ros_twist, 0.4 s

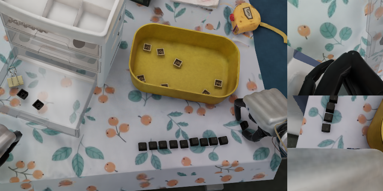R 308 -331 9, -6 39 -92, 97 25 4, 24, tips -11 98 112, -27 120 138, -27 80 81, -39 88 64, -56 85 55. L 258 165 33, 5 -36 -93, 78 -57 26, 0, tips 1 100 105, 23 106 135, 24 80 83, 37 88 66, 53 88 56. Camera 2 9 866, 41 -13 -90, -7 -99 11

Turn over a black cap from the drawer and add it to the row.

right_twist: {linear: {x: 0.002, y: -0.004, z: -0.001}, angular: {x: 0.67, y: 0.16, z: -0.01}}
right_gripper: {position: 0.032}
right_thumb: {thumb_x: 0.000, thumb_y: 0.000, thumb_z: 0.000}
right_index: {index_x: 0.000, index_y: 0.000, index_z: 0.000}
right_middle: {middle_x: 0.000, middle_y: 0.000, middle_z: 0.000}
right_ring: {ring_x: 0.000, ring_y: 0.000, ring_z: 0.000}
right_little: {little_x: 0.000, little_y: 0.000, little_z: 0.000}
left_twist: {linear: {x: 0.000, y: 0.000, z: 0.000}, angular: {x: 0.00, y: 0.00, z: 0.00}}
left_gripper: {position: 0.000}
left_thumb: {thumb_x: 0.000, thumb_y: 0.000, thumb_z: 0.000}
left_index: {index_x: 0.000, index_y: 0.000, index_z: 0.000}
left_middle: {middle_x: 0.000, middle_y: 0.000, middle_z: 0.000}
left_ring: {ring_x: 0.000, ring_y: 0.000, ring_z: 0.000}
left_little: {little_x: 0.000, little_y: 0.000, little_z: 0.000}
